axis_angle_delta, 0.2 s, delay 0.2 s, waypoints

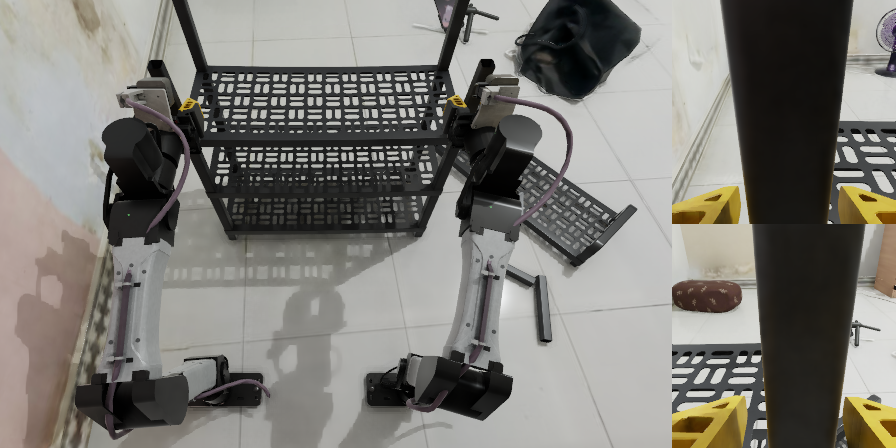R 414 -282 478, 100 3 0, 3 -100 1, 41. L 405 241 471, 100 2 -2, 2 -100 0, 41. Camera -117 -35 940, 51 -1 -86, 0 -100 2

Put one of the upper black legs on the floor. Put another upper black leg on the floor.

right position: 0.6 -0.2 -1.0; rotation: 0.56 0.69 -0.45 1.3; gripper: 4.0
left position: 0.0 0.0 -0.1; rotation: -0.70 -0.66 0.28 0.5; gripper: 4.0
